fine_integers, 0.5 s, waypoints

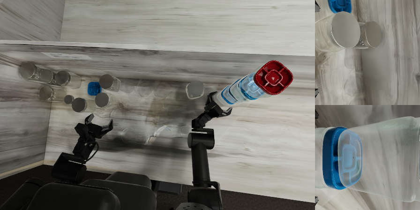R 416 -426 69, 69 -67 -28, -70 -72 0, 107. L 263 220 148, 82 -14 -56, -17 -99 0, 107. Camera 296 -165 949, 6 12 -99, 9 -99 -12
41577,-42586,6936,20416,-8297,15340,10660,26326,21998,14828,26931,-2283,14326,10660

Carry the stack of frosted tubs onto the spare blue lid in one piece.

43558,-44582,6321,20370,-8326,15353,10660,26326,21998,14828,26931,-2283,14326,10660
